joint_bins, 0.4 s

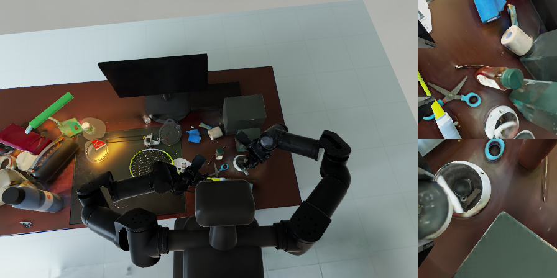R joints -71 -45 100 -98 -112 63 -38, 345 -195 86, 0 0 -100, 64 -77 0, 73. L joints -37 55 -75 -133 86 41 48, 295 69 132, 43 -36 -83, -64 -77 0, 58. Camera 28 37 1344, 33 -1 -94, -4 -100 0

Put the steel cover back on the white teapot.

129 149 129 137 131 130 130 159 128 128 128 128 128 128 128 142
